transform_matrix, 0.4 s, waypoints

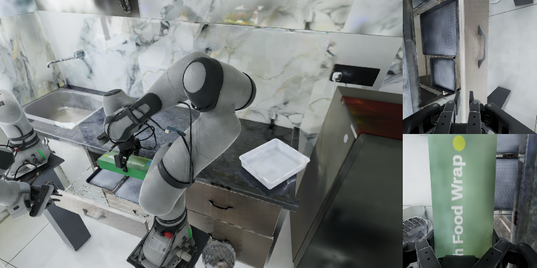R 117 -171 171, -3 -4 -100, 99 14 -4, 86. L -117 87 50, 57 8 -82, -81 -11 -57, 20. Camera -370 -802 896, 70 39 -60, 48 -87 -1
right matrix: -0.139 0.990 -0.031 0.117 0.990 0.138 -0.040 -0.171 -0.035 -0.036 -0.999 0.171; gripper: 0.086
left matrix: 0.136 -0.812 0.567 -0.117 -0.991 -0.109 0.082 0.087 -0.005 -0.573 -0.820 0.050; gripper: 0.020

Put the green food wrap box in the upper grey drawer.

right matrix: -0.139 0.990 -0.012 0.103 0.990 0.139 -0.002 -0.105 0.000 -0.012 -1.000 0.148; gripper: 0.046
